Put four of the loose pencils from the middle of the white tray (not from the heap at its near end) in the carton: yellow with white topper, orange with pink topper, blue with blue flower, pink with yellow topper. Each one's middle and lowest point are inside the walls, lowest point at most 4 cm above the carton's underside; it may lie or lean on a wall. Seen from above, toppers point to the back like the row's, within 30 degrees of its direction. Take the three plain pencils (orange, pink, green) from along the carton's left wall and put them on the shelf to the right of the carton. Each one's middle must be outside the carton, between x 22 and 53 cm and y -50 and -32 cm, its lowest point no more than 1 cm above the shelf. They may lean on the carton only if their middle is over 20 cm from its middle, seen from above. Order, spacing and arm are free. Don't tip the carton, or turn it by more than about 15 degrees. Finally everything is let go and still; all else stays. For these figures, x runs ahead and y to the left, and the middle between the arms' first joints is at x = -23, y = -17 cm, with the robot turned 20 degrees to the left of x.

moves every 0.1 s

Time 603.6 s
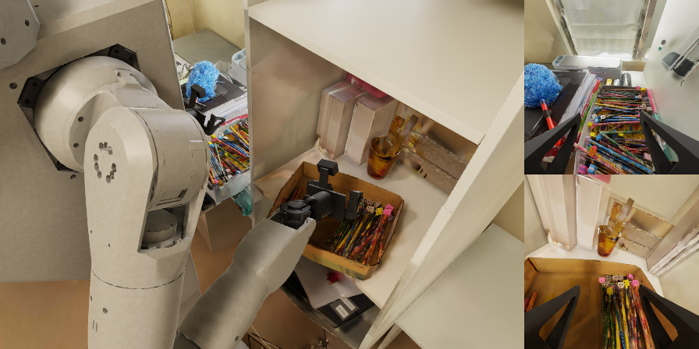C547 R557680404566533568575471441089e455671281 L462685490562538569573504432089e358672370

R494502501501496507460
R489506500501493513460 L498502502
R487507499501492516460 L498502502
R487506499500492515460 L499501501
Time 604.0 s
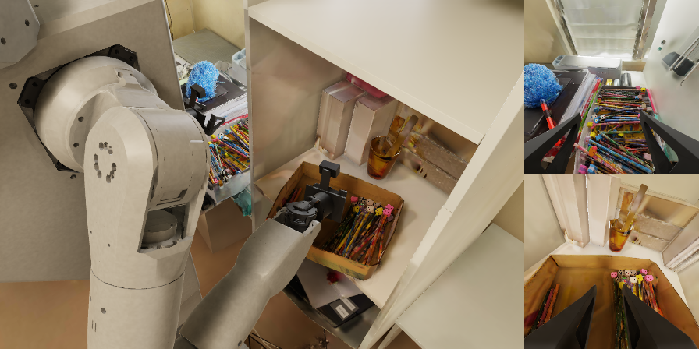C547 R551682404552543574585487448031e456671279 L462685490562538569573504432089e358672370

R486506500499491515461
R486506500498491515477
R487505500497491515500
R487505501497491515500
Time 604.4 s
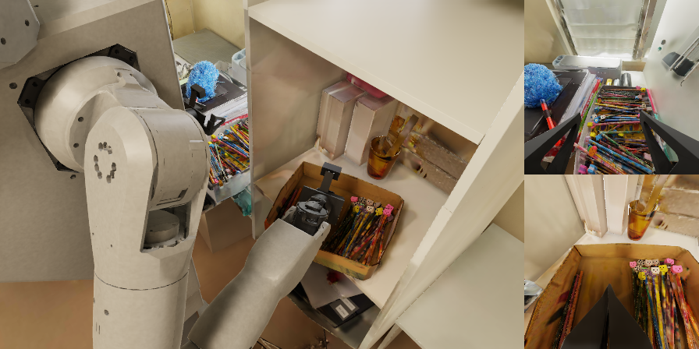C547 R544686404530555578592507461000e461670277 L462685490562538569573504432089e358672370

R487504502496490514500
R487505501495490514500e532498494
R486506502493491513500
R485506502492491513500
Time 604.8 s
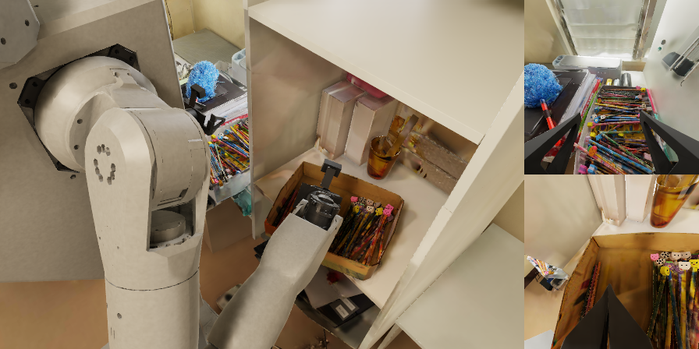C547 R536686405506564577593524472000e473669275 L462685490562538569573504432089e358672370

R481508503491491513500
R479509502489490513500
R477514499485490514500e614450469
R470517500482489517500e624444480
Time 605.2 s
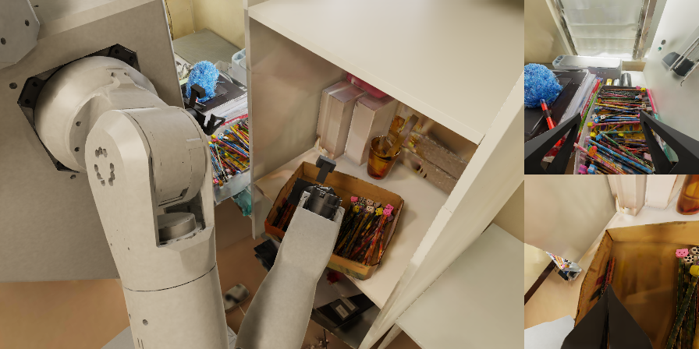C547 R529687408492568573592534479000e491664269 L462685490562538569573504432089e358672370

R473516498484490514500e609447485
R478522496483496513500e587459493
R483526495483501510500e564470499
R487526495485504508500e543482504
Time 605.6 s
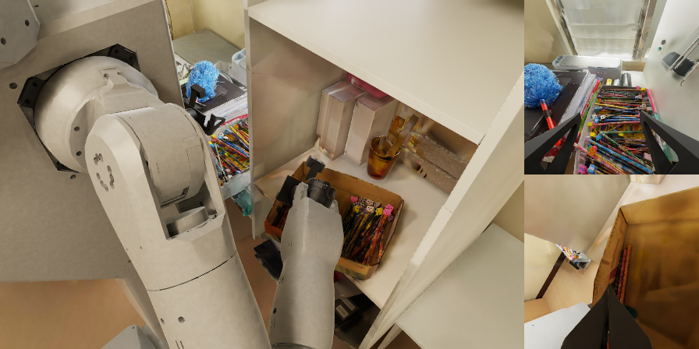C547 R520693408480575562587543476000e509656268 L462685490562538569573504432089e358672370

R493520498489505504500e523492506
R503508501496503500500
R504504504499503500500
R503507502499504500500e514492501
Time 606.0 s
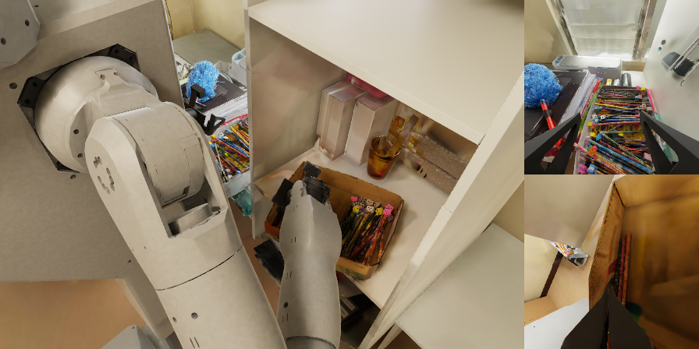C547 R518697408480579558585543469000e515654269 L462685490562538569573504432089e358672370

R502509502499505500500e518489500
R503507500498503500500
R511506500498504498500
R504508502499504499500e515492503
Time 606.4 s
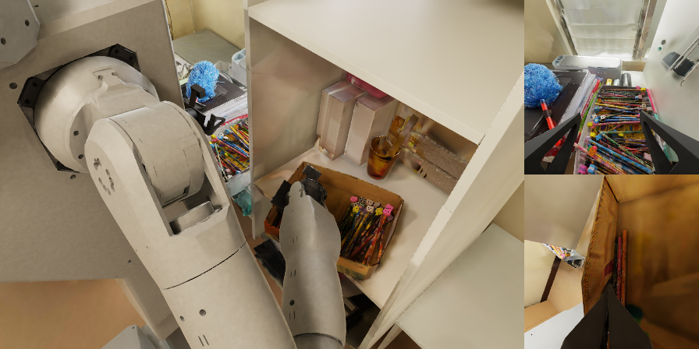C547 R518700408483580557583543464000e519651269 L462685490562538569573504432089e358672370

R500505503e521487502
R504501500
R515497500
R507500501
